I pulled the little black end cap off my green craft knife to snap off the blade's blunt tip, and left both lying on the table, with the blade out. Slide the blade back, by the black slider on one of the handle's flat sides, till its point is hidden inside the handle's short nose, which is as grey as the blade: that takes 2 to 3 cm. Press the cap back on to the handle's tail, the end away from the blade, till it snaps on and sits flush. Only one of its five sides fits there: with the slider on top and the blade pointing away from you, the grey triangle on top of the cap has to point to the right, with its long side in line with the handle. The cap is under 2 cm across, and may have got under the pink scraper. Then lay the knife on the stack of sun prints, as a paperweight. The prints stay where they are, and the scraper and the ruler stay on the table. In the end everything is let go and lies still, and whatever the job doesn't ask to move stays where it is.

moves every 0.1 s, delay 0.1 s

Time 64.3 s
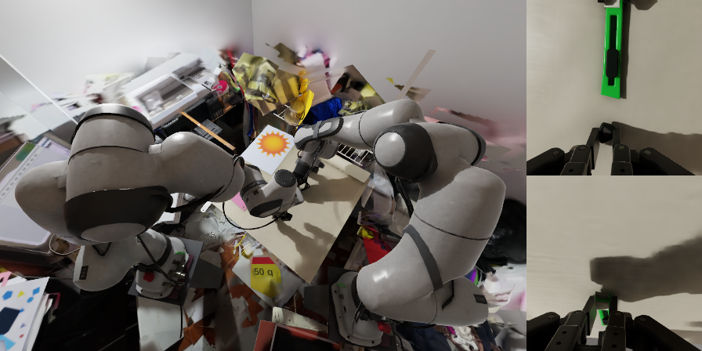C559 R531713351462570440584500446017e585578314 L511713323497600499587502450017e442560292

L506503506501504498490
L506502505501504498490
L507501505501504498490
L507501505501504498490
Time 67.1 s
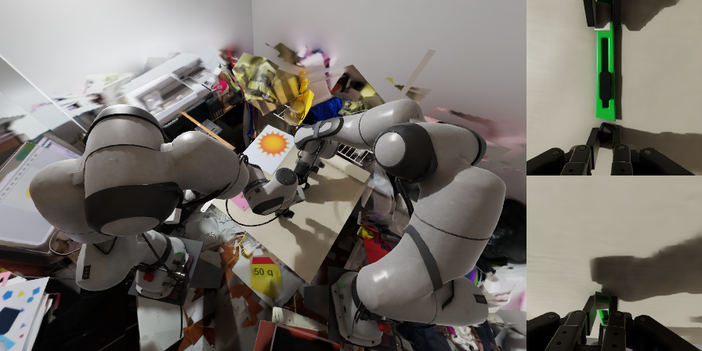C559 R531713352462571440584500446017e585578314 L515715327500600500585500447018e444563294

R481500470 L518499529
R480500469 L519499529
R480501469 L519499529
R481501471497499501490 L518500526502500497490
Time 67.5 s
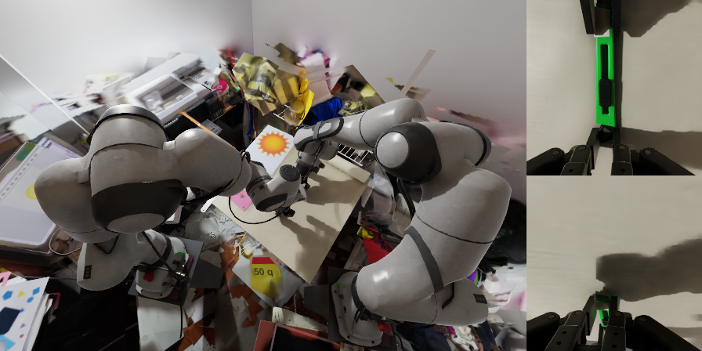C559 R531712351462573443584501446018e584576312 L515715328496600497584502446018e445563295

R486502478495499502490 L513500518503499496490
R490502485495499502490 L509500512503499496490
R493502490495498502490 L506500507503499496490
R496502494495498502490 L503500503503499496490
R497502496495498502490 L502500501503499496490
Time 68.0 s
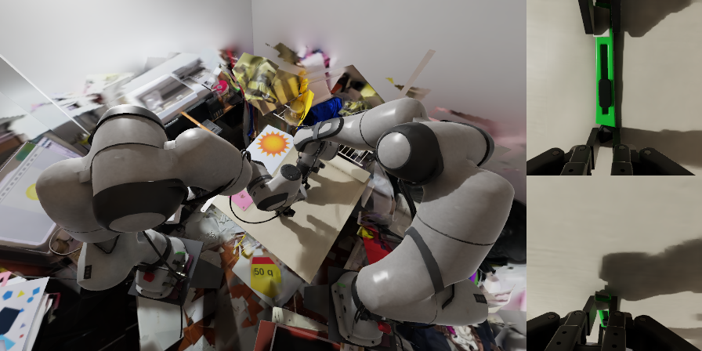C559 R531712351463574444584501445018e584575311 L515715328496600497584502446018e445564295

R498502499495498502490 L499500498503499496490
R498502501495498502490 L496499495502499497490
R499502504496498502490 L494499492502499498490
R498501504496498502490 L493499492
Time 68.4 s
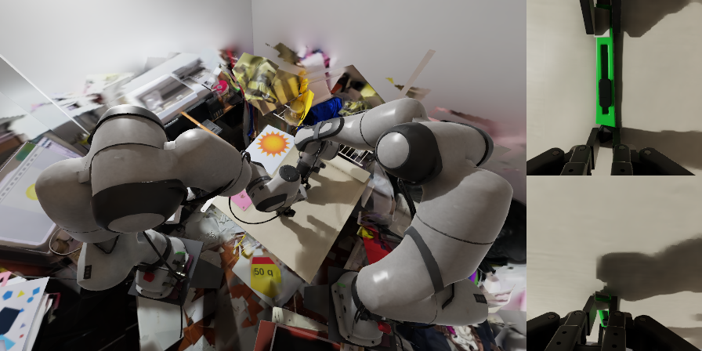C559 R532712351462573443584500445018e584575312 L516715328498600499584501446018e445563295

R497501502497498502490 L494499494
R495501499497498502490 L496499497
R495501499498498502490 L496499497
R495501499498498502490 L496499497
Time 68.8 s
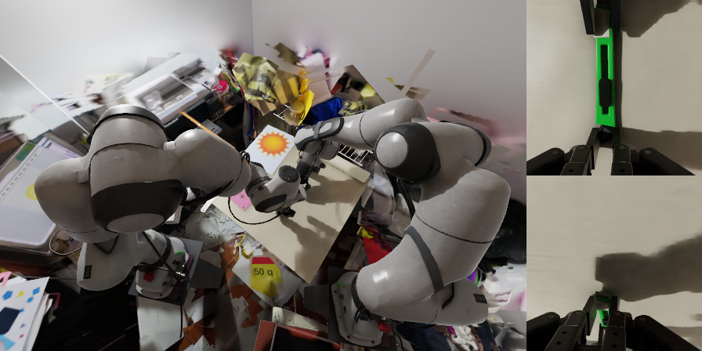C559 R532712351462572442584500445017e585576313 L516715328499600499584500445018e445563295

R495501499498498502490 L496499497
R495501499498498502490 L496499497
R495501499498498502490 L496499497
R495501499498498502490 L496499498
R496501500 L497499499
R497501501 L498499500
hold
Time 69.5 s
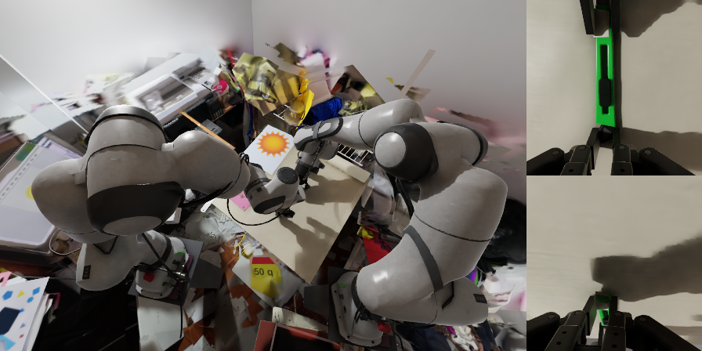C559 R530713351462570440584500446017e584577313 L515715327499600500584501446018e445563294

hold
hold
R502499501
R502499500
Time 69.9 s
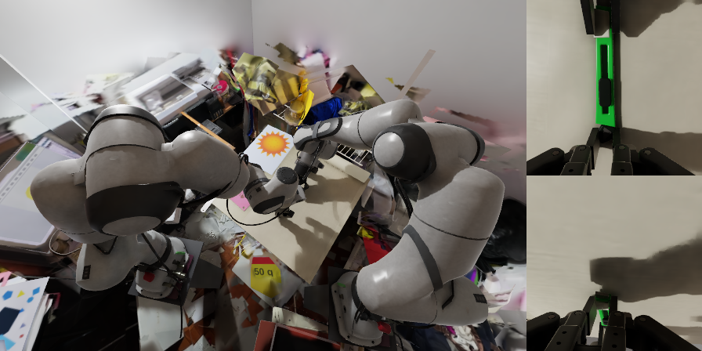C559 R530713351462570440585501447017e585578314 L515715328499600500585501447018e444563294

R502499500
R502500500
R502500500
R502500500
hold
R502498500 L501498499
R501496500 L501496499
R501495500 L501495499500500500523
R501494500 L501494499500500500523
R500495500 L498487496500500500523
R501496500 L494481492500500501514
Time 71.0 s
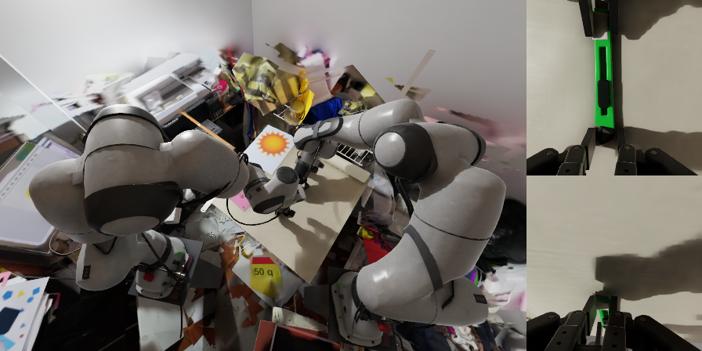C559 R530712351462570439585501447017e585578314 L516714328500600500584500446031e444562294

R500489505501502498490 L488469485
R500482510501503498490 L480459477
R496478520503512494490 L473453471
R492477528506521491490 L468450467
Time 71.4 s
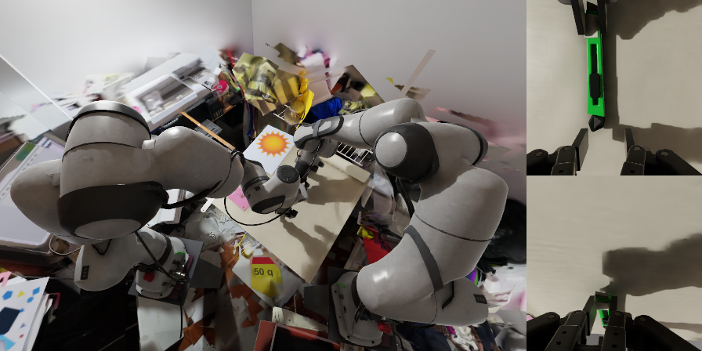C559 R530709353462571441584500445017e585576312 L516705324501600501584499446041e437557291

R486478540508530490490 L468457470
R482481549509536490490 L469465474
R479485556508540491490 L474479483
R477489561508541493490 L480489490
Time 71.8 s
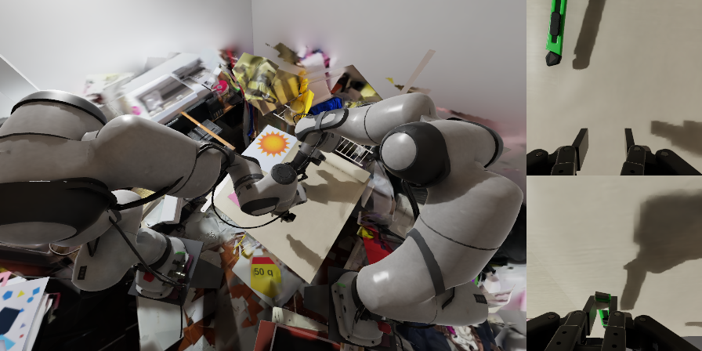C559 R525703367453578459564497423017e584572309 L511693316502600500584499446041e425552289

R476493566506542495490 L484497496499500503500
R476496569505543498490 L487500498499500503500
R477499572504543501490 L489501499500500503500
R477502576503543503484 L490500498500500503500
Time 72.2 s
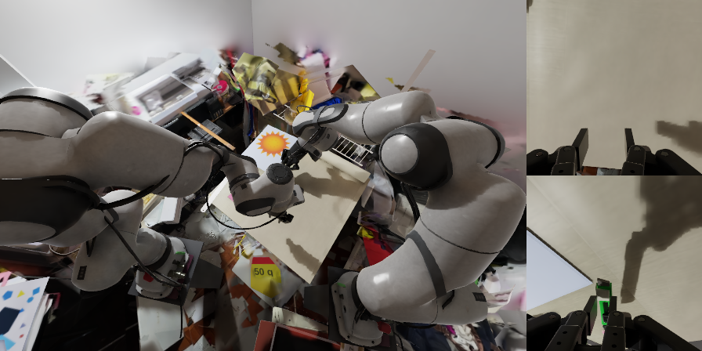C559 R519700384445581481533501406012e582571307 L509692315502600500585499447041e422550288

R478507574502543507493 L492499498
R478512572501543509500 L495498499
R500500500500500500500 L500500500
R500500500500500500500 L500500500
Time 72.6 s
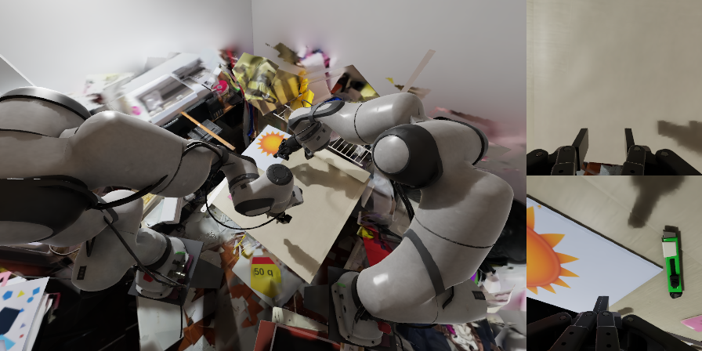C559 R511698402437578506496504400000e580573310 L507692315500600500585500447041e421550288

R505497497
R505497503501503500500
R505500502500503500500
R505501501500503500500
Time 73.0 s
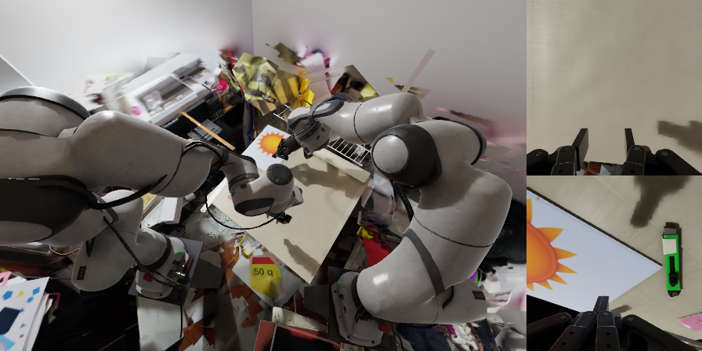C559 R511697401438578503500505400000e580573310 L507692315499600500585500447041e421550288

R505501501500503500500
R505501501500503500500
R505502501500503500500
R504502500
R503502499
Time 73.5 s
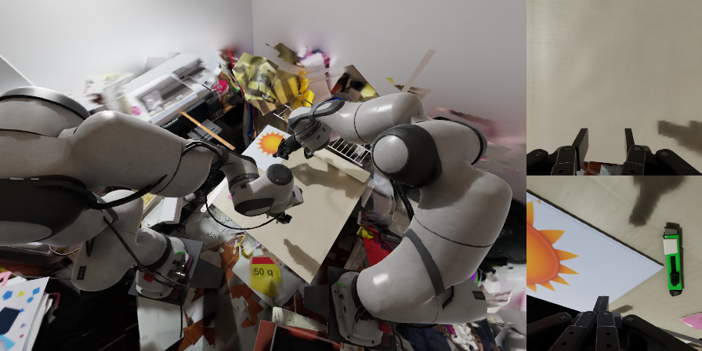C559 R512697402437578504498504400000e580573310 L507692315499600500585501447041e421550288

R502501499
hold
hold
hold
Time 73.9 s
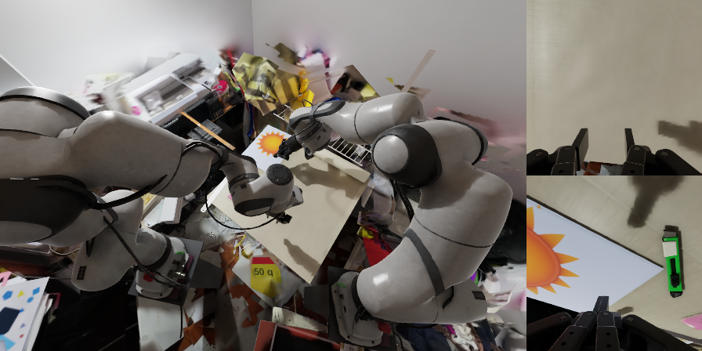C559 R513698402437578505497504400000e580573310 L507692315499600500585501447041e421550288

hold
hold
hold
hold
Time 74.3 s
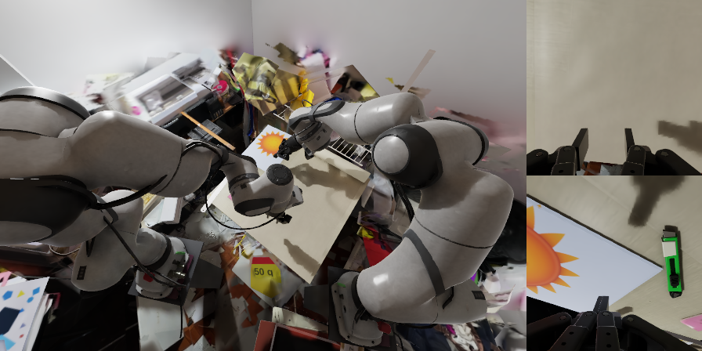C559 R513697402438578505498504400000e580573309 L507692315499600500585501447041e421550288

hold
hold
R499500495500498498540
R498499490500496496540
R497499479500493493540
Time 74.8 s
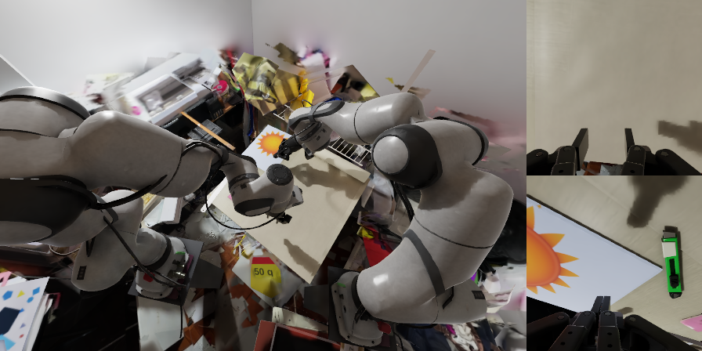C559 R512697401438578505498505400013e579572309 L507692315499600500585501447041e421550288

R497498471500490491540
R497498462500487488540
R498498458499486487540
R499501457498485486540
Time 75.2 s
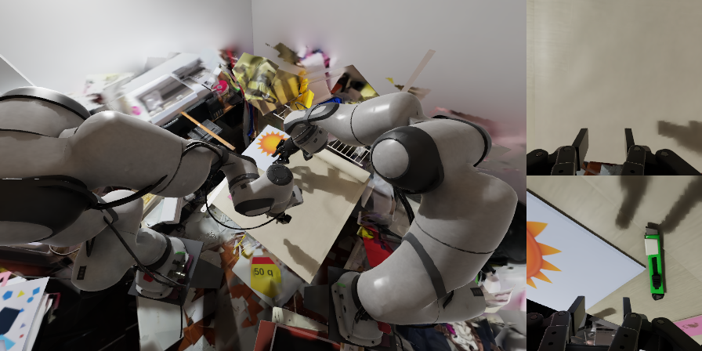C559 R510697394443582500508506401047e576570306 L507692315499600500585501447041e421550288

R500504458497485486537
R503508467496486487527
R504512476496487488518
R506510486496491492508
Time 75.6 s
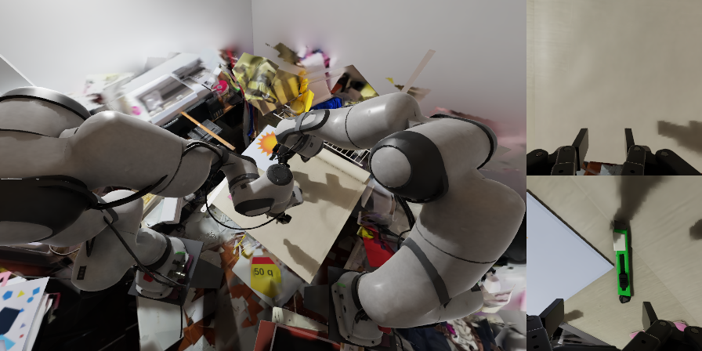C559 R508699383455589492525504403089e573567302 L507692315499600500585501447041e421550288

R506507492496495495500
R505504496497497497500
R504504497497498497500
R503503497497498497500
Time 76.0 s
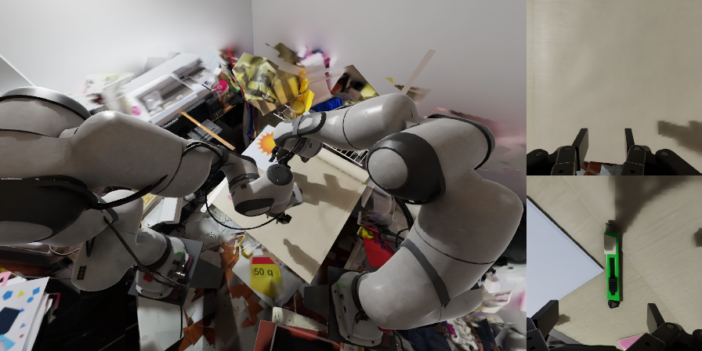C559 R509700382458590490528503404088e572567302 L507692315499600500585501447041e421550288

R502503497497498497500
R501502499498499498500
R500501502
R499501503
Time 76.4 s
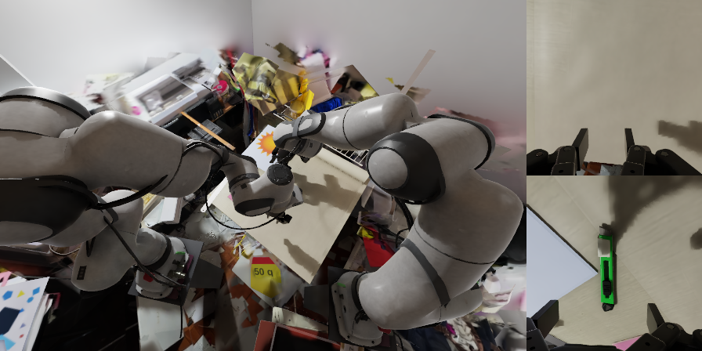C559 R510700380460591488529500404088e572567302 L507692315499600500585501447041e421550288

R499501503
R499501503
R499502503
R499502502
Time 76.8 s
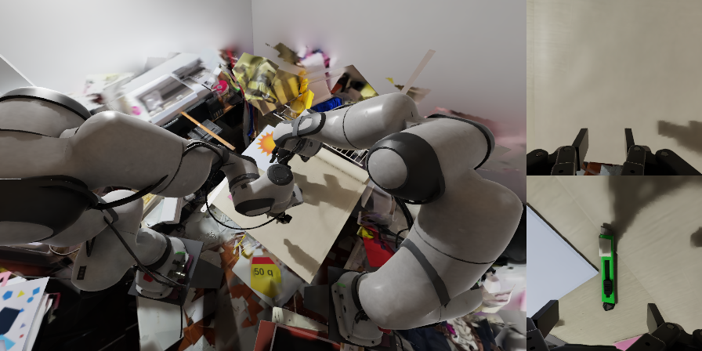C559 R510700381460591488529500404088e572567302 L507692315499600500585501447041e422550288

R500502501
hold
hold
hold
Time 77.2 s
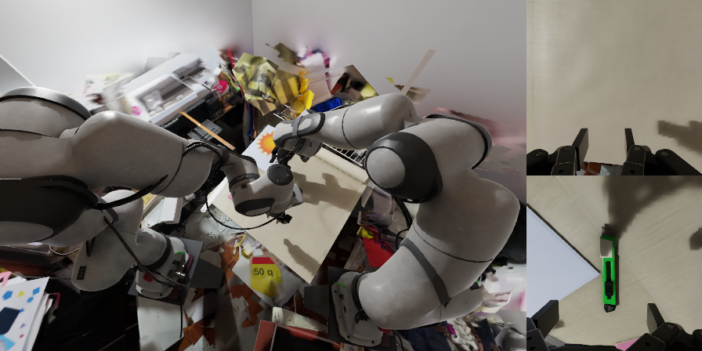C559 R510701381460591488529500404088e572567302 L507692315499600500585501447041e422550288

hold
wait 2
R502503500500500500460
R504507501500500500460
R507515501500500500460
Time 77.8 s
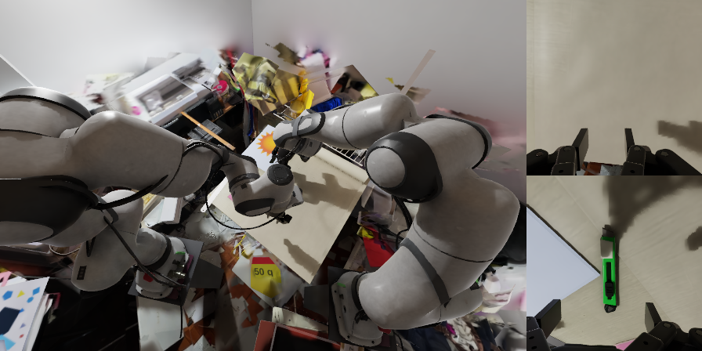C559 R510701381460591488529500404079e572568303 L507692315499600500585501447041e422550288

R509520502500500500460
R509521503500499500464
R506521504501499501475
R504518505502499501485
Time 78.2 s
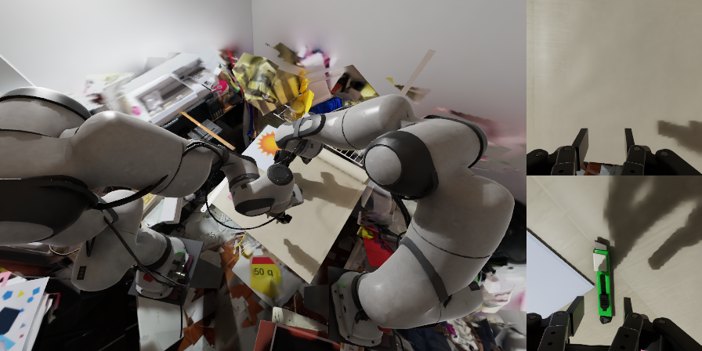C559 R513706381460591485529497404033e572569305 L508692315499600500585501447041e422550288

R501514506503500501495
R499512506
R498511505
R497510505
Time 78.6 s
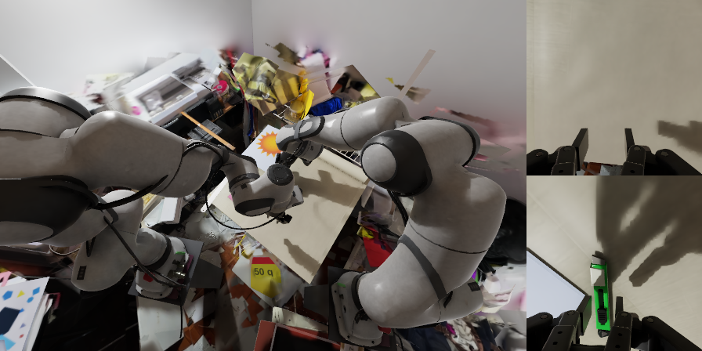C559 R514709381461591485529497404028e572571307 L508692315499600500585501447041e422550288

R497509504
R496509504
R496507504
R496506504
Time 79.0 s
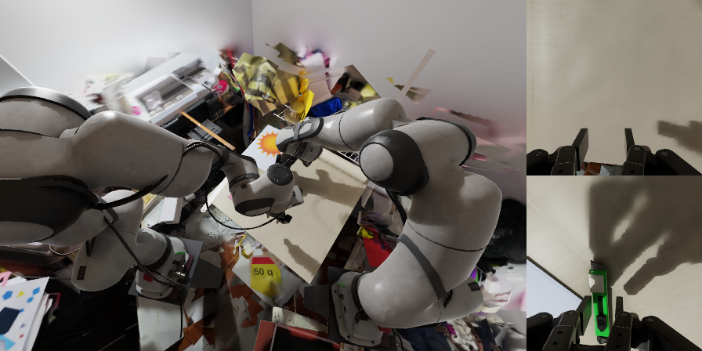C559 R514711381461591485529497404028e572572308 L508692315499600500585501447041e422550288

R496505505
R496503505
R496503504
R497502504
